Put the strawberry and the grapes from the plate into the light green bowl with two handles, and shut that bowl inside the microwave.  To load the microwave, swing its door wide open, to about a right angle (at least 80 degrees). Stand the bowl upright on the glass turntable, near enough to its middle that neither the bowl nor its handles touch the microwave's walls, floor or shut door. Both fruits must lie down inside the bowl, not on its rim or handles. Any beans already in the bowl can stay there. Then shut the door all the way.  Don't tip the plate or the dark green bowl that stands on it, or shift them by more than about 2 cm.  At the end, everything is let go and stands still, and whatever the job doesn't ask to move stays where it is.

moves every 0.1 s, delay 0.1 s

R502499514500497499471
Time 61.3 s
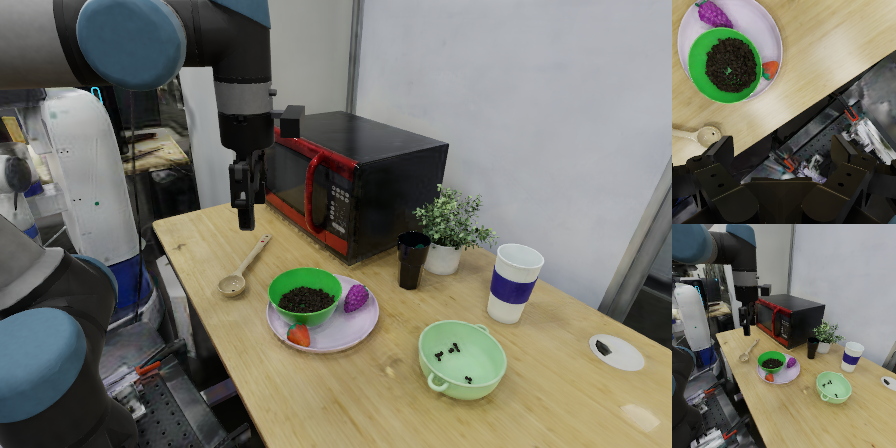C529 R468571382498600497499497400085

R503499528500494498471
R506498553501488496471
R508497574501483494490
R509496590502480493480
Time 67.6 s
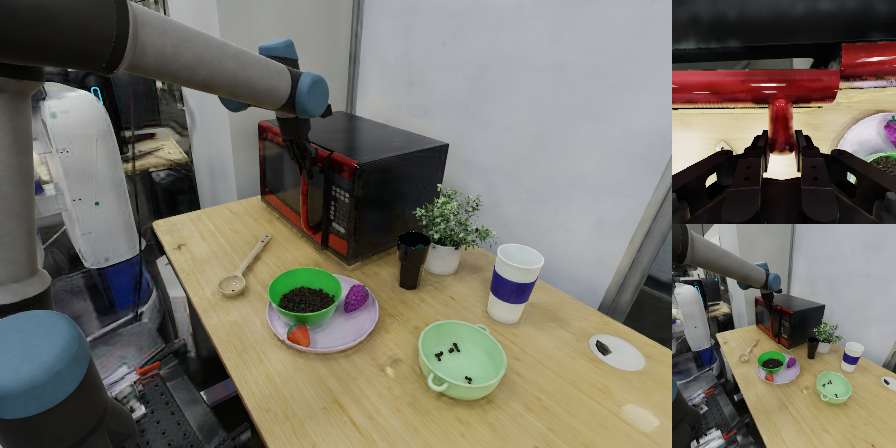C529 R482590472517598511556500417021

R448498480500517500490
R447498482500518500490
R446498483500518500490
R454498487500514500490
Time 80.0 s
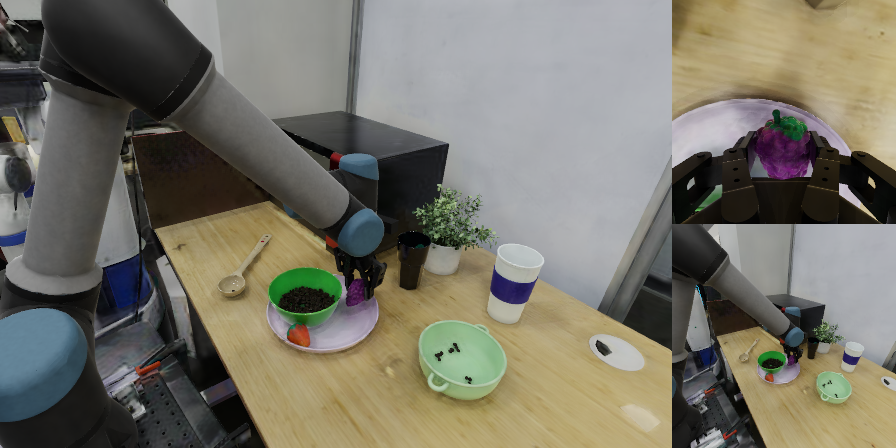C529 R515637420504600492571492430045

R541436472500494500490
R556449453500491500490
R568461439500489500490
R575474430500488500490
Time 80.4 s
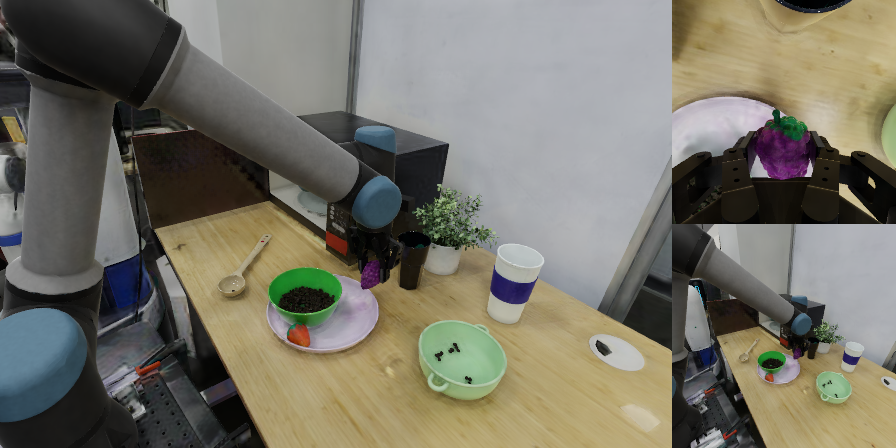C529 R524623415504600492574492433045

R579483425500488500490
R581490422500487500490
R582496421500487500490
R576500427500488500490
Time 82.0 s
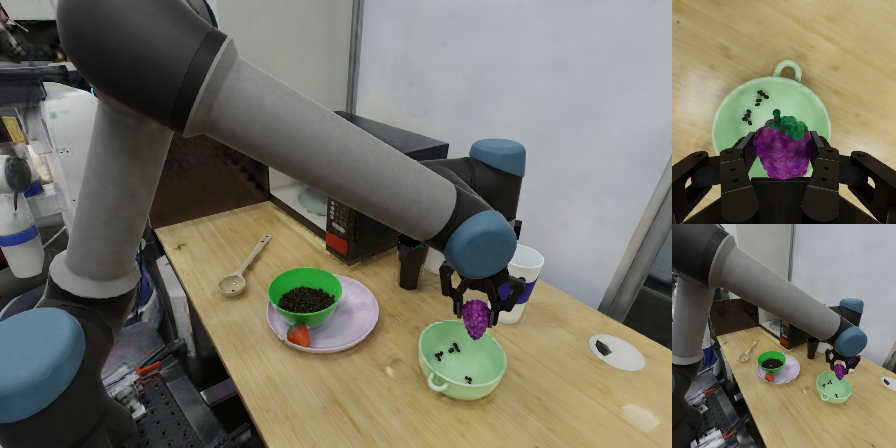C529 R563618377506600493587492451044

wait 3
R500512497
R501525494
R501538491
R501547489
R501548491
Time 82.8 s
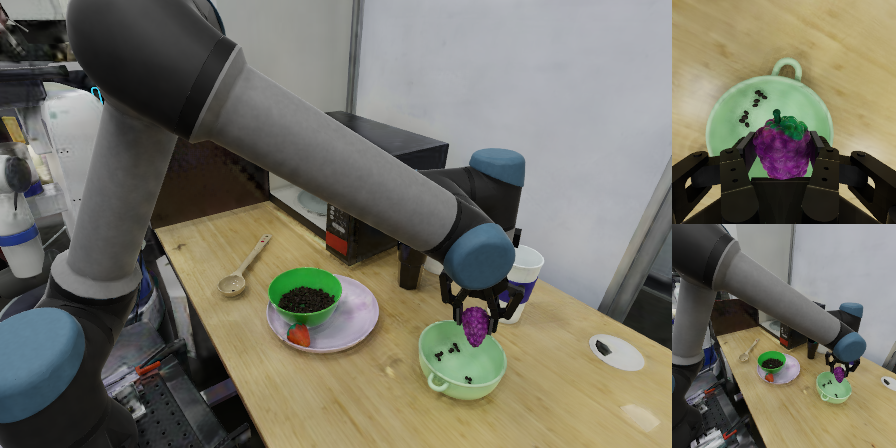C529 R563623376506600494587492451044

R501545492
R500542495
R500540496
R500534497
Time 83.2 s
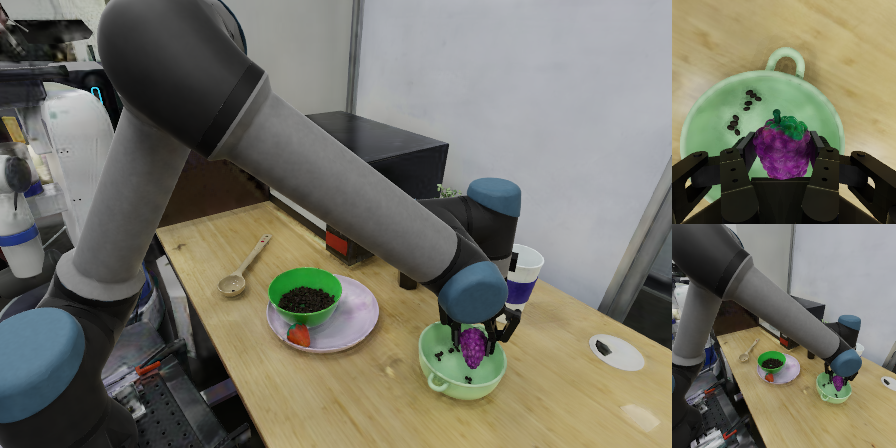C529 R564633374506600494587492451044

R500528498
R499519499
R499512499
R499507500
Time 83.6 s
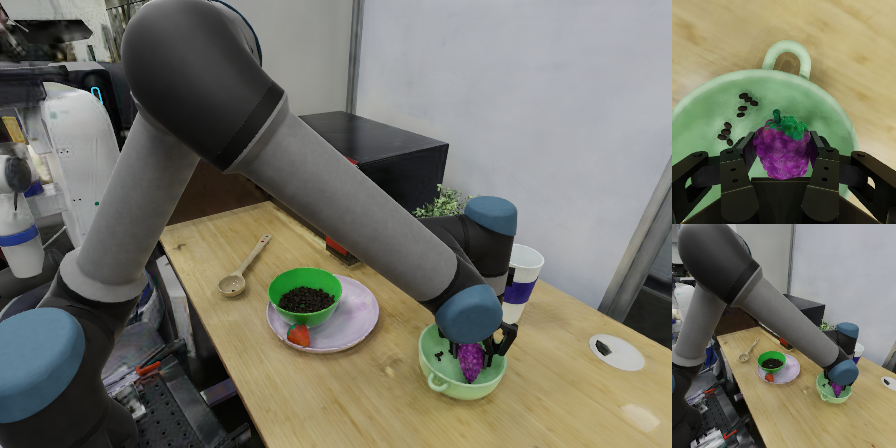C529 R564640374506600494587492451044

R499504500
R499502500
hold
hold
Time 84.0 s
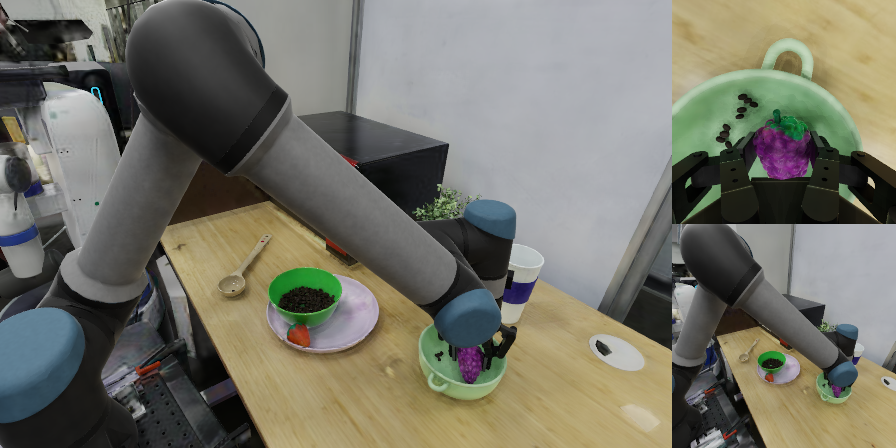C529 R564641373506600494587492451044

hold
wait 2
R500500500500500500514
R500500500500500500514
R500500500500500500514
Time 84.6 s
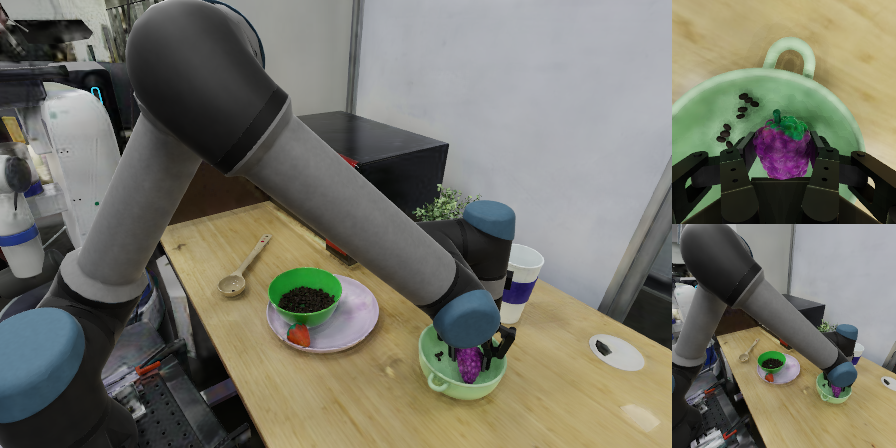C529 R564642373506600494587492451044

R500499500500500500514
R500499500500500500514
hold
R500484500
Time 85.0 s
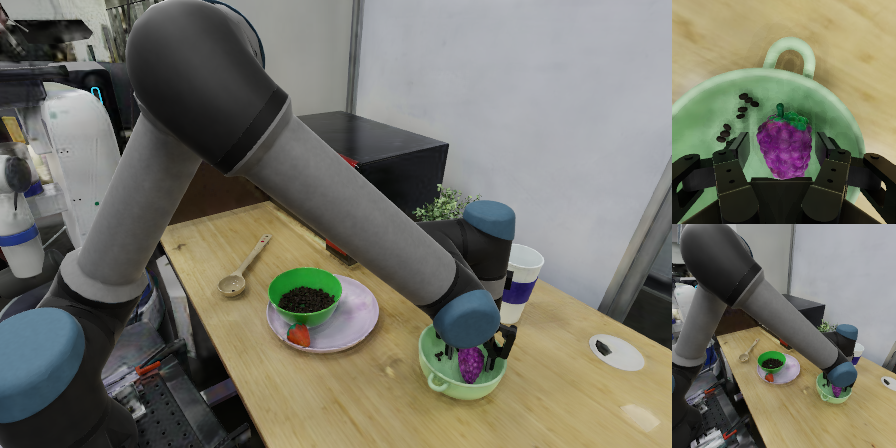C529 R564642373506600493587492451058

R499469501
R496450502
R492436503502498500500
R468435504507492502500
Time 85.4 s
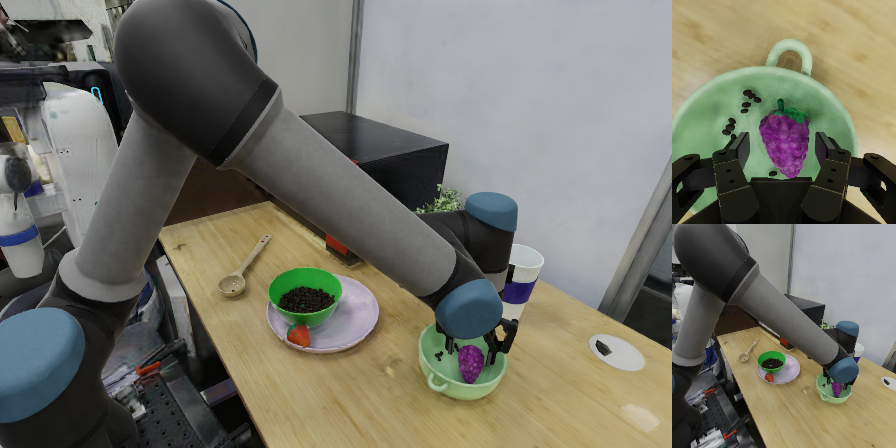C529 R563638373505600493587492451058

R445438506513486505500
R421452506518480508500
R403465507522476511500
R392478507523474513500
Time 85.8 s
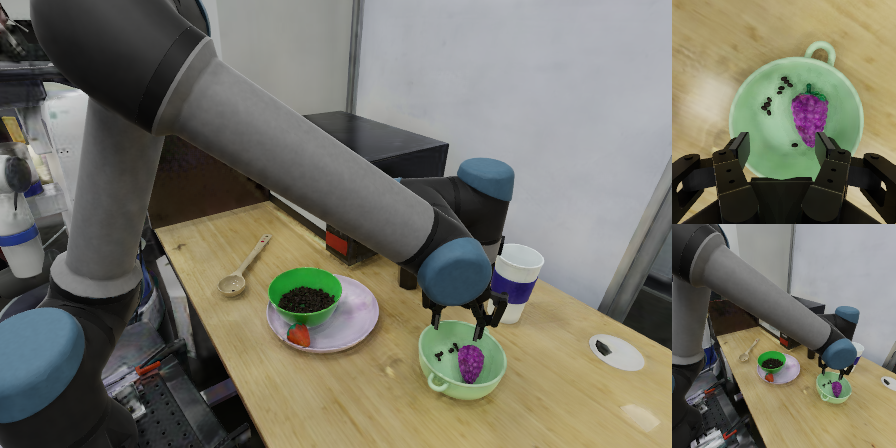C529 R552622375501600503592500460058

R386486508524474515500
R384492508523474517500
R382495508523475518500
R388498507520477519500
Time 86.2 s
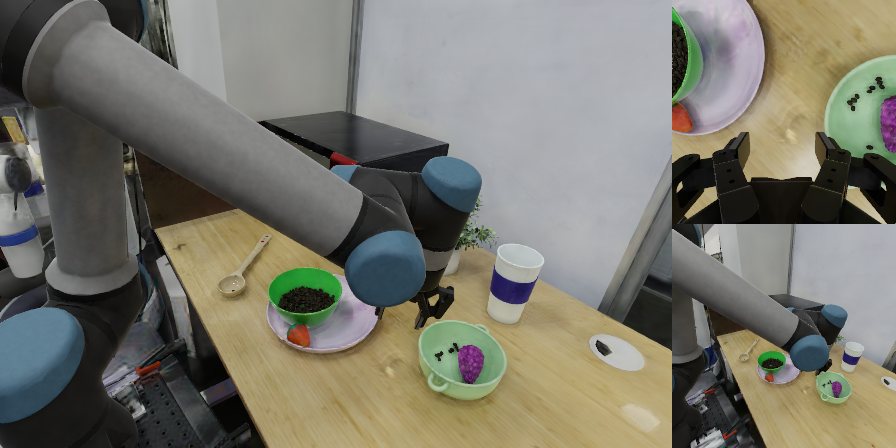C529 R525618377486597521597517482058

R393500506518479519500
R416500505514484515500
R437500503510488512500
R461500502506493507500
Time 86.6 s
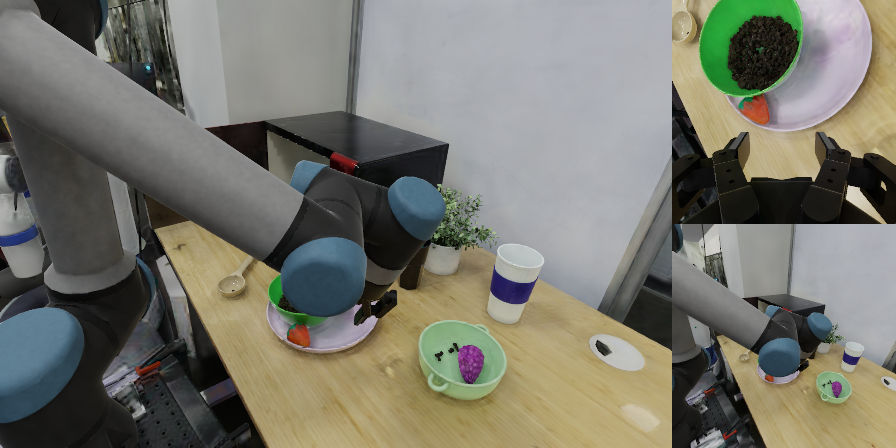C529 R500618379468589531594533503058

R478499501504496504500
R489499501502498502500
R495499500
R497499500
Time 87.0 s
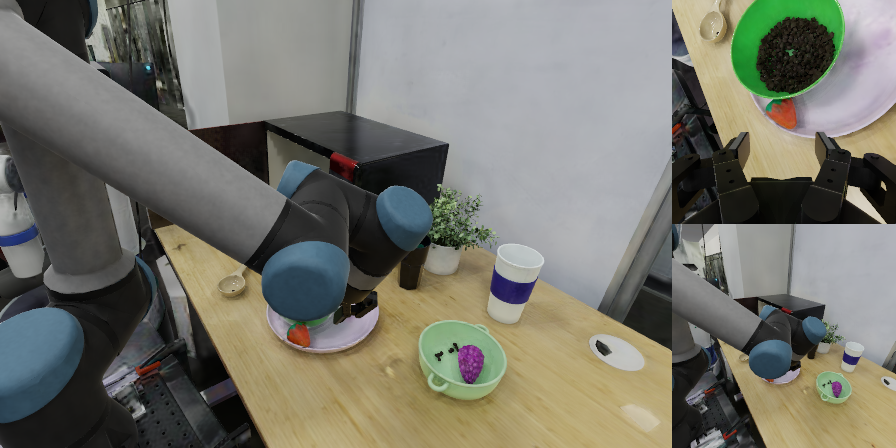C529 R493618379462586533592537509058

hold
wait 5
R495511506494498499500
R490523512489497499500
R483536519482495498500
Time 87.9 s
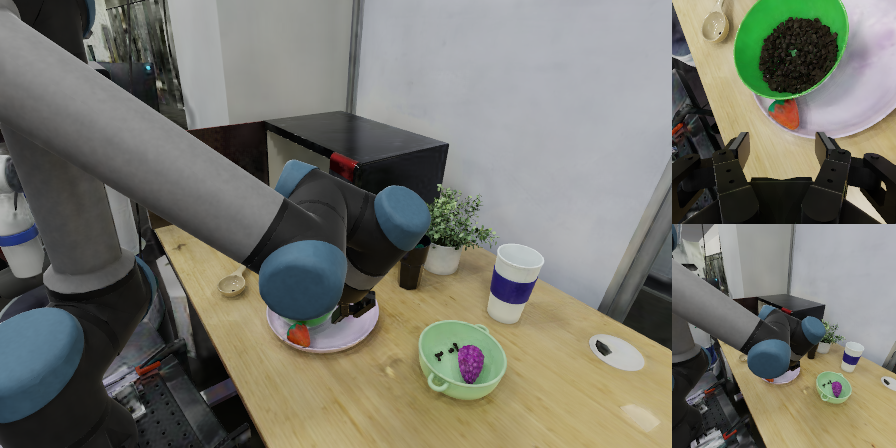C529 R492619380462587532592537509058

R478547524478494498500
R478548522480494498500
R479547518484495498500
R481543513489497499500
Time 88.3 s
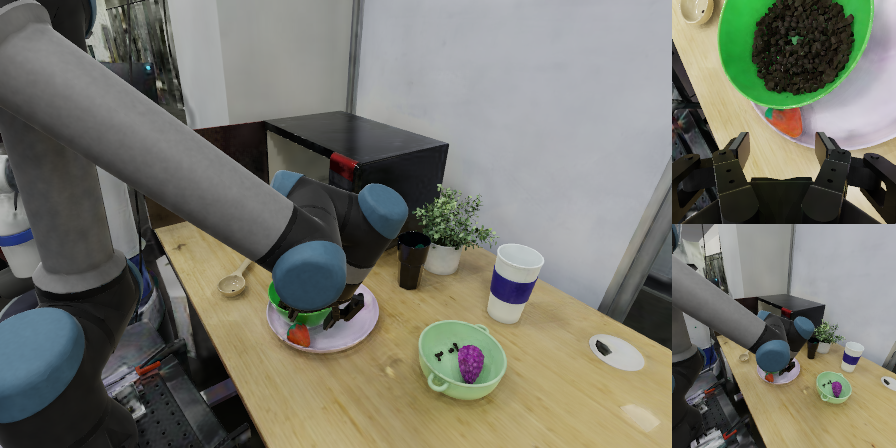C529 R488628384462591517592537508058

R483540509493498499500
R486533506496499500500
R489527504
R492519503
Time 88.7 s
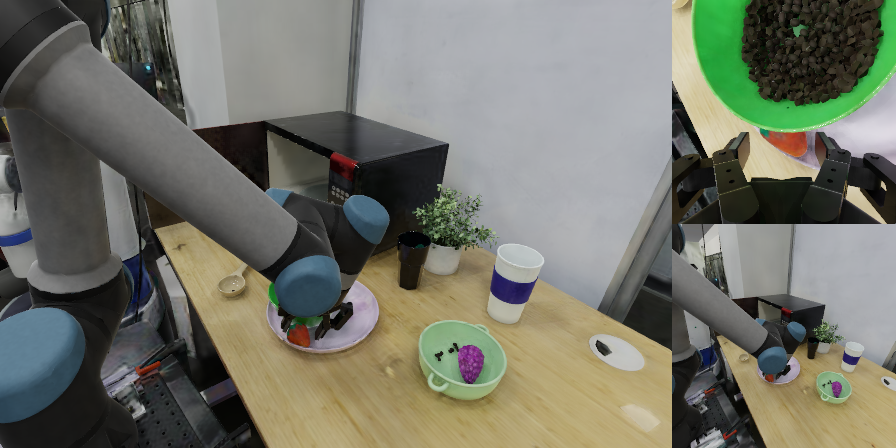C529 R484637387462592510593537507058

R495512502
R497507501
R498504501
R499503500
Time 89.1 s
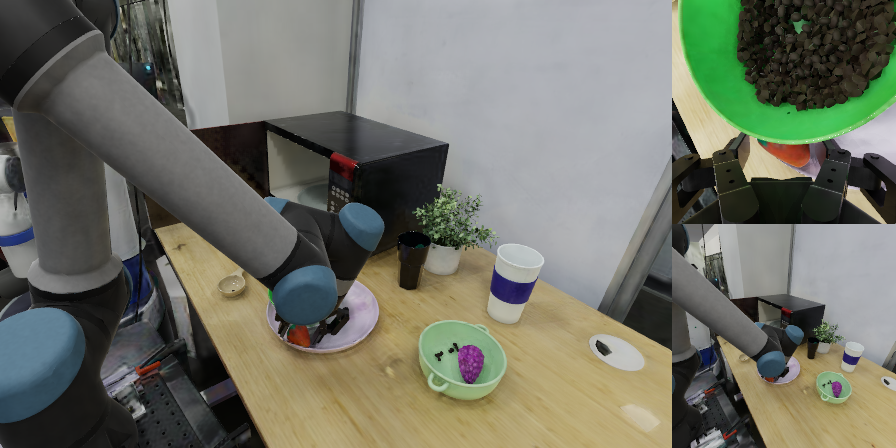C529 R483640387462592509593537506058

R499503500
R499502500
hold
hold
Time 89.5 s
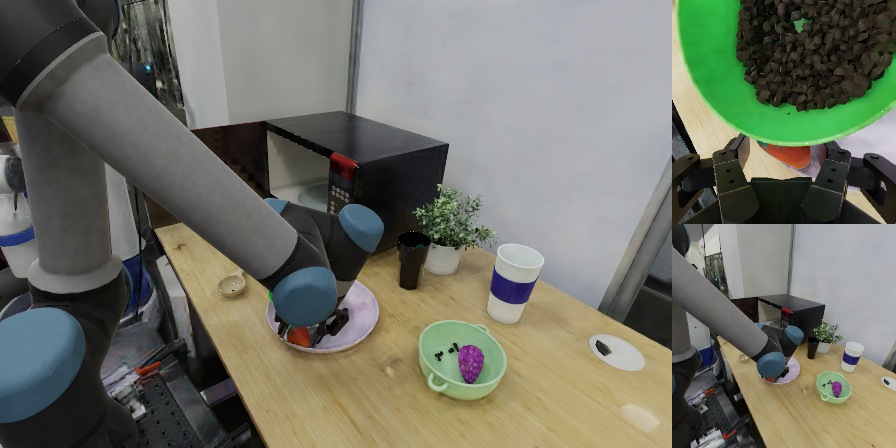C529 R482641388462592509592537507058

hold
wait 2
R500500500500500499460
R500500500500500499460
R500500500500500499460
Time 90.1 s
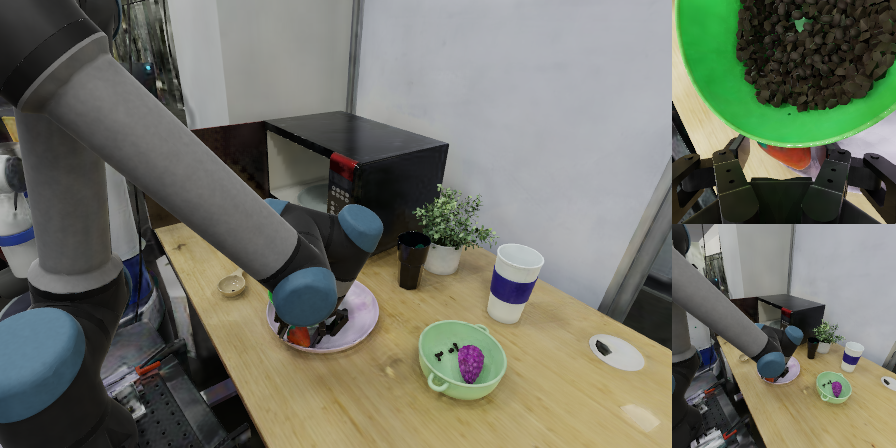C529 R482641388462592509592538507058

hold
R501499500500500500460
R501499500500500500460
R501499500500500500460
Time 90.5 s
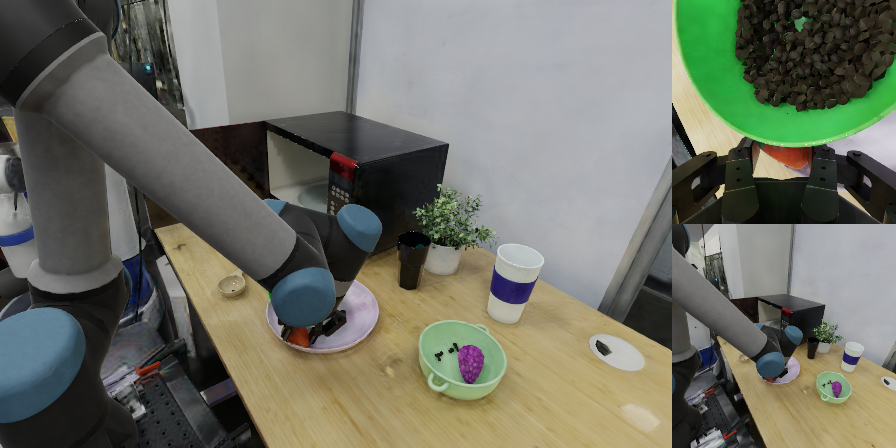C529 R482641388463592509593537507040

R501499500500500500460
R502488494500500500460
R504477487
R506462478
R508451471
